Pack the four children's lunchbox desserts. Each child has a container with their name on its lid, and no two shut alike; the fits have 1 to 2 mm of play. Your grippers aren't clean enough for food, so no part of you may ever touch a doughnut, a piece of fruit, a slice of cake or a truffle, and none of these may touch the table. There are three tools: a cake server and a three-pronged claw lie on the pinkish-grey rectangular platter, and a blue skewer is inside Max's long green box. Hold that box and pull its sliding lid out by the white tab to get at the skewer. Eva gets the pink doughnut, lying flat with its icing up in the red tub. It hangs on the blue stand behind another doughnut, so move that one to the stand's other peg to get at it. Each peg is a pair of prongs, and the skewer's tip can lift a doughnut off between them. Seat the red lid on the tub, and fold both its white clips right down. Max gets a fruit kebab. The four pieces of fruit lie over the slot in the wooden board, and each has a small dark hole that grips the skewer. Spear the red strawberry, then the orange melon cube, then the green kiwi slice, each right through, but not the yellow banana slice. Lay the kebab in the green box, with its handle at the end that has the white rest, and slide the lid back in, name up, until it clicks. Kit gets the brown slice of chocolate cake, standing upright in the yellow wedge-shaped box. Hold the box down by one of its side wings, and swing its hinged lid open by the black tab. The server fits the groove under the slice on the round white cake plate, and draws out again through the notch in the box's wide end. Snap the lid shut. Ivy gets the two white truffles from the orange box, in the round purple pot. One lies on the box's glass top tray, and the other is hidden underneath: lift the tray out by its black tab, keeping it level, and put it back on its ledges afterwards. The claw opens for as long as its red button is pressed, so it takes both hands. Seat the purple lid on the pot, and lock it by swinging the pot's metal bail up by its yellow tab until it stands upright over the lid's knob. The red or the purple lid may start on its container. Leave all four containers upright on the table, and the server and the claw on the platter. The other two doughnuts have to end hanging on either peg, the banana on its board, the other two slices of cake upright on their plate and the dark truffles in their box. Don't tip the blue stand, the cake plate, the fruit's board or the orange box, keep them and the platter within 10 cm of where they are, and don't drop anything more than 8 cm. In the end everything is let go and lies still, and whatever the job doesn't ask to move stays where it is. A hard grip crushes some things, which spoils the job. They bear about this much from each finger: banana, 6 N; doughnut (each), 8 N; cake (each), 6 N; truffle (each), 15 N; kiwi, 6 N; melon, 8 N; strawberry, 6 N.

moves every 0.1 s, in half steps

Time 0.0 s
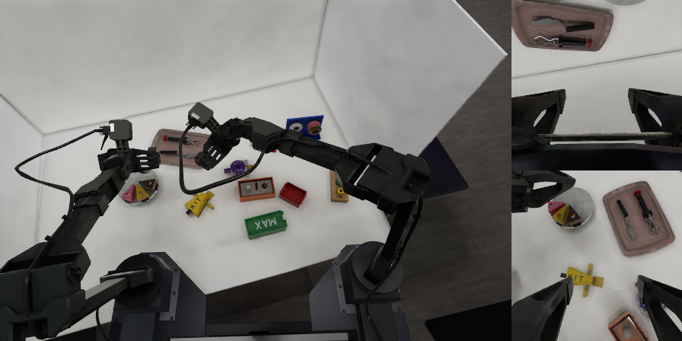C562 R463679358440578518546515587068 L416682365491567574400493493068

R523516487495508494463 L499508486
R544532475490518487463 L499516470501502504500
R546526471491518489476 L500516467
R549522469491518489495 L497514467502500503500
R553526463490518487500 L496516463502500503500
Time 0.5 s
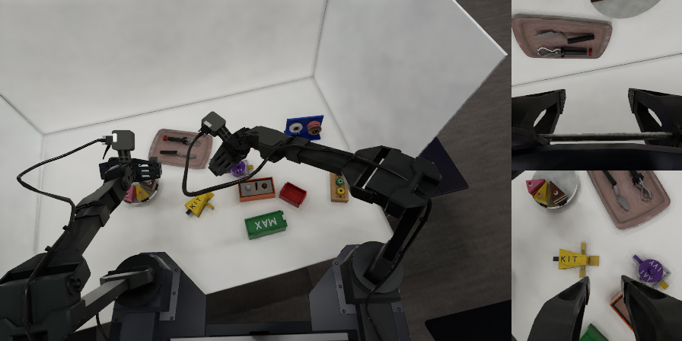C562 R474687355451585519560517578031 L417686358490567574401490495068

R543522464491516489500 L494516467502498503500
R543524464491514489500 L515522465504508505500
R544526462491514489500 L539528462502518506500
R545526464490516487500 L556532461502526506500
R549530461489516486500 L565532463501532504500
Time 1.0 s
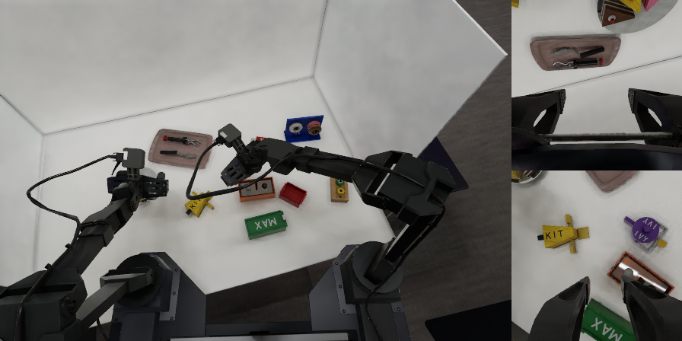C562 R485694348463591518573517566031 L423692350494565575401486504068

R552532459490518485500 L569532465501536504500
R547530463492516486500 L563528470501534504500
R547532460490516487500 L563528470498534504500
R553536461489518486500 L566528468498536504500
R548532464490516487500 L559528471497530502500
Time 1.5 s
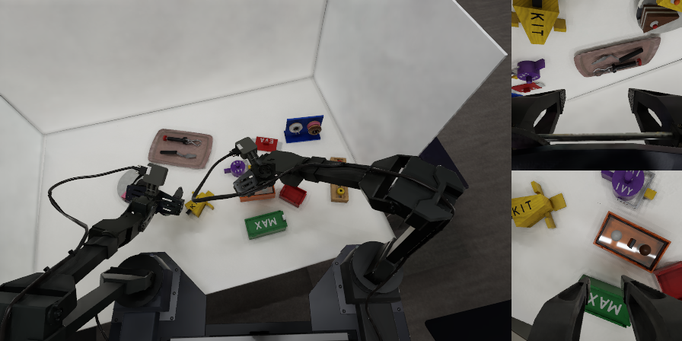C562 R497703341476596514584513552031 L437698343511565575406483529068

R548532464489516486500 L560530470496530501500
R553536461488518484500 L562530469494532499500
R548534464489516486500 L557528472494530499500
R549534466489516486500 L558530470493530501500
R557538465489518486500 L561530467491532502500
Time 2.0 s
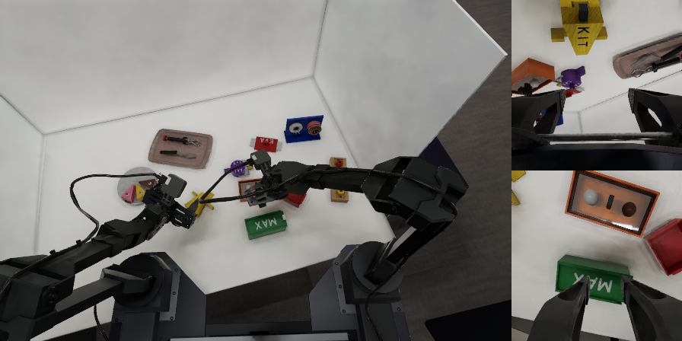C562 R508710334488599508592508538031 L450703337527568568415484550068

R552534469489518486500 L555528469493530501500
R555536469489518486500 L555530469492530499500
R559542466488522484500 L558532467490530500500
R559540468488520484500 L556528468492528499500
R535526480493510491500 L560526470492530499500
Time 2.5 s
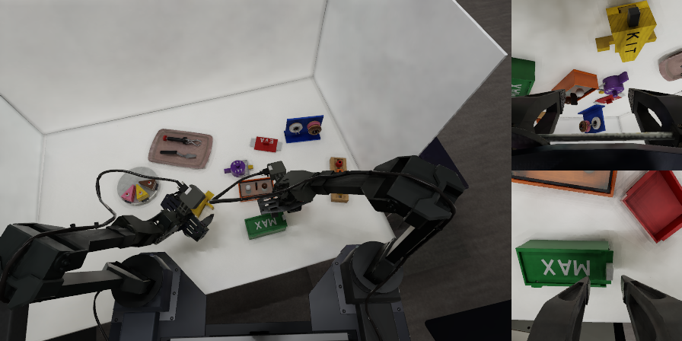C562 R519717328498600501597502524031 L461710330541572556429487570068

R515512490496504495500 L567526472492534496500
R506506495 L558520477493528498500
R505506496 L563518480493528495500
R506506495 L572520481493530495500
R506506495 L572518484495528494500
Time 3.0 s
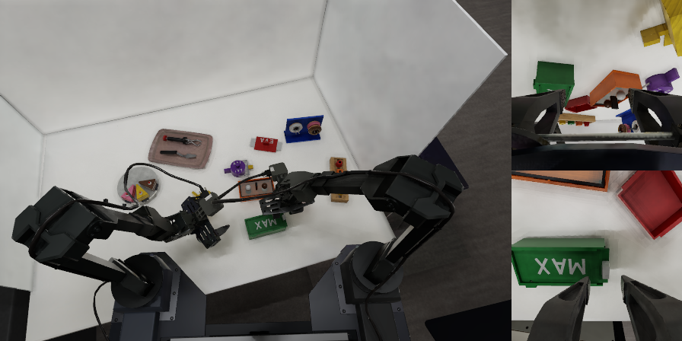C562 R520718327499600500597501523031 L475715324553574540447492585068

R503504498 L574516487497528492500
R503502498 L579514493497526490500
L581514492497526490500
L557508495498518491500
L550504499500516490500
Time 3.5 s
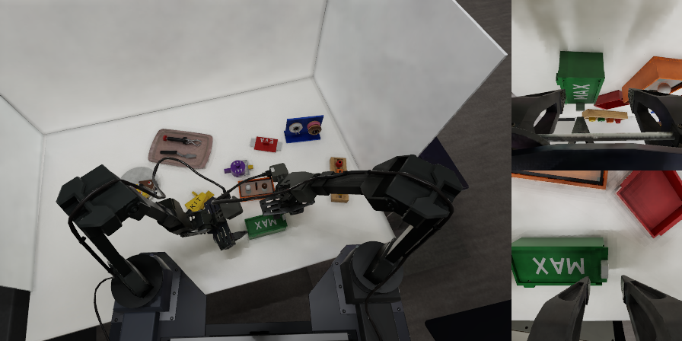C562 R520718327499600500597501523031 L489719322563572527463497593068

L548504503500514490500
L546504500499512493500
L540500499499510493500
L534500498499508493500
L528498500501506494500
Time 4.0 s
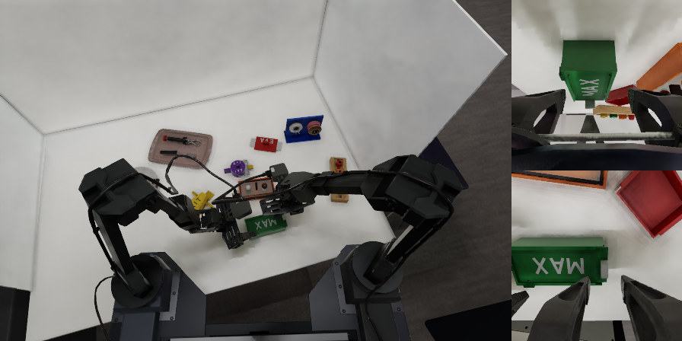C562 R520718327500600500597501523031 L496721322568570522471499596068

L524498499501506494500
L524496499501506494500
L523498500501504494500
L523498500499504496500
L518494501499504496500
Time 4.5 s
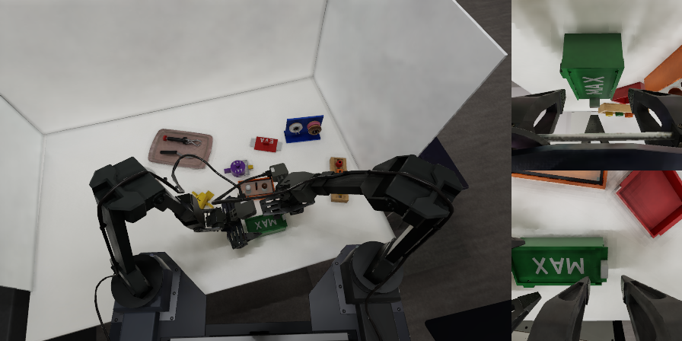C562 R520718327500600500597500523031 L500722322570568519474500597068

L511494501
L508494501
L506496501
L507494502
L506494501
L504494502
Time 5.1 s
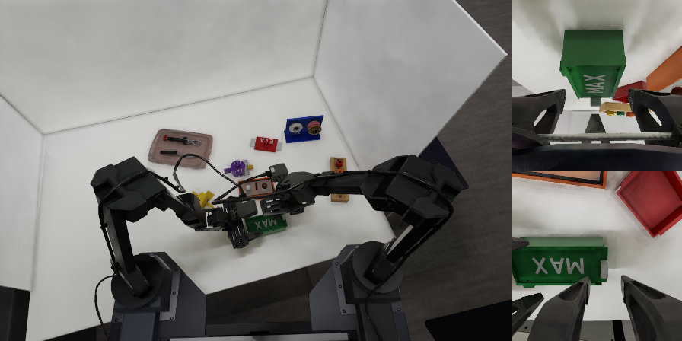C562 R521718327500600500597500523031 L501722322571568518475500597068

L503496500
L503494500
hold
L503496500
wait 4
R500512500 L502514499
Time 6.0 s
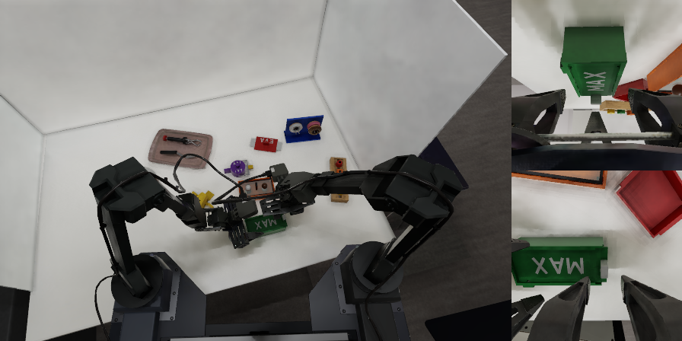C562 R521719327500600500597500523031 L501721322572567519475500597068

R500520500 L503524498502502499500
R500524500 L501532494
R502520499 L501528494
R502516499 L502524496
R502514499 L500522497
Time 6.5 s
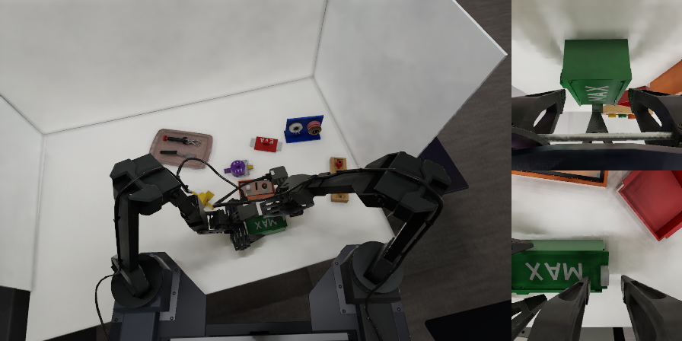C562 R521723326500600500597500523031 L502726322572566519475500597068

R500514500 L500522500
R500514500 L499522498
R500514500 L499520498
R500510500 L498516497
R500504500 L499510498
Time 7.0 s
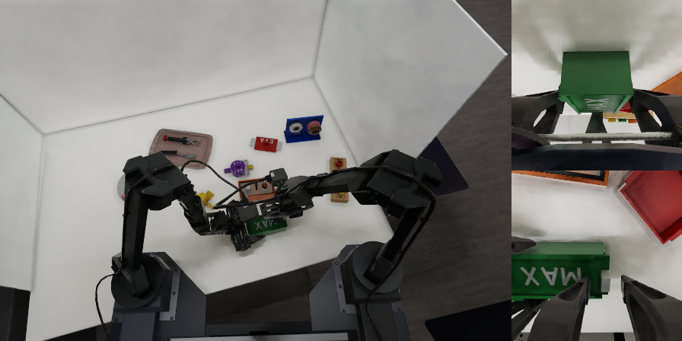C562 R521725326500600500597500523031 L502729322572566519475500597068

L498506497
L498506497
L498506497
L498504497
hold
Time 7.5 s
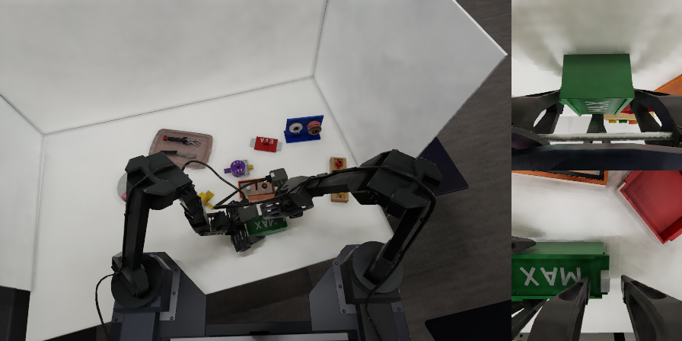C562 R521725326500600500597500523031 L502729321572567519475500597068

hold
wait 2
R500500503500500500470 L497500500500500500485
R500500500500500500470 L499500498500500500485
R500500500500500500484 L498500501500500500491
R501500502500500500493 L498500501500500500493
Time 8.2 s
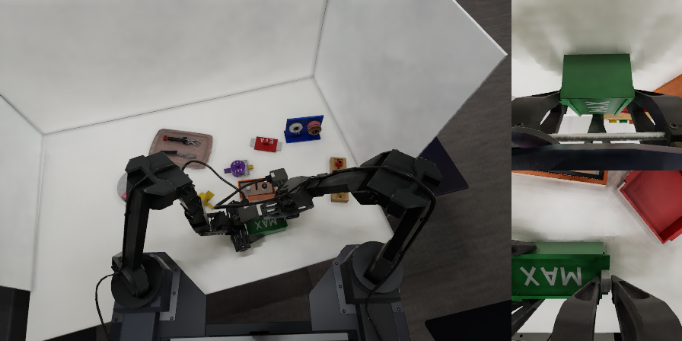C562 R521725326500600500597500523008 L502729321572567519476499597059

R498500501500500500493 L499502498500500500493
R498500501500500500493 L498500501500500500493
L498500501
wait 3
R510500503
R521500507
R546500512
R570498521
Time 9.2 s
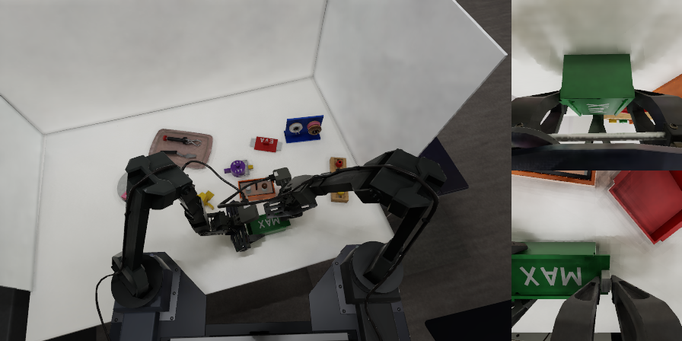C562 R525725327500600499597501523008 L502729321572567519475499597059

R583500524
R584500522
R558498515
R558498515
R565498517
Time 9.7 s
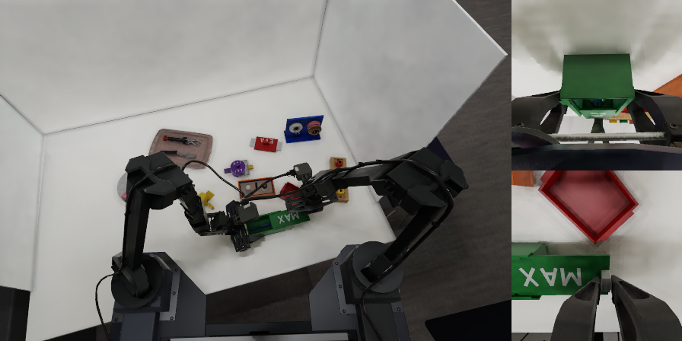C562 R540726331500600499597500523008 L502729321572567518476499597059

R552498515
R554498511
R553498506 L500500500500500500504
R558498505 L499502498500500500490
R535498503
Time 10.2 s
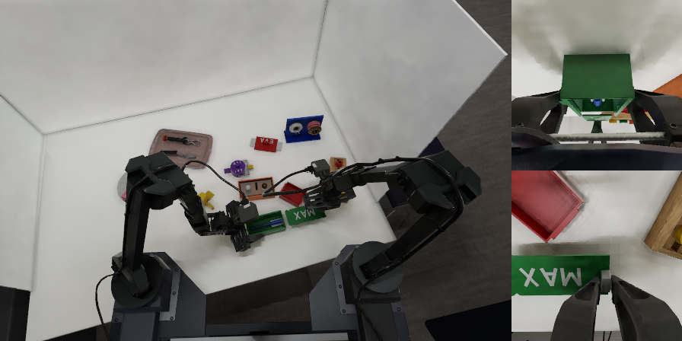C562 R553725334499600499598501522008 L502729321572567519476499597059

R520512497 L500500500500500500504
R511520491
R511526488 L500500500500500500490
R511524488
R508520488 L501500502500500500504
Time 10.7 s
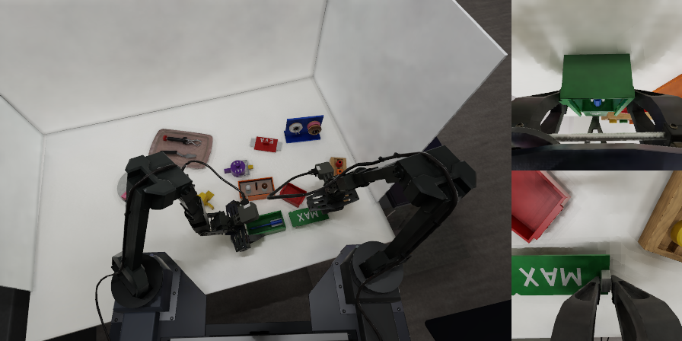C562 R555729333499600500598501522008 L502729321572567519476499597059

R507514492
R505514493
R504518492
R503518495
R501514494 L497502500500500500490
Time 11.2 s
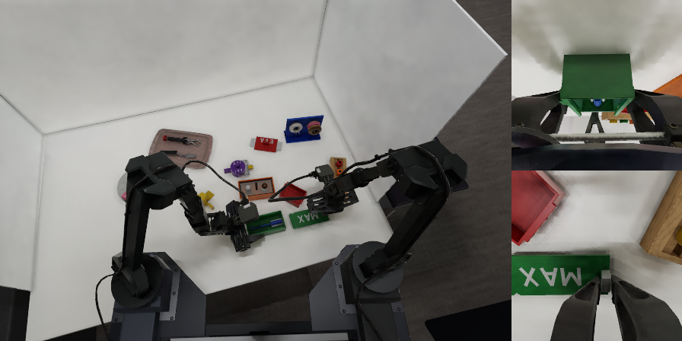C562 R556733333499600500598501522008 L502729321572567518476499597059

R502508493 L500500500500500500504
R501504494
R501502494 L500500500500500500490
R502502493
R502502493 L500500500500500500504
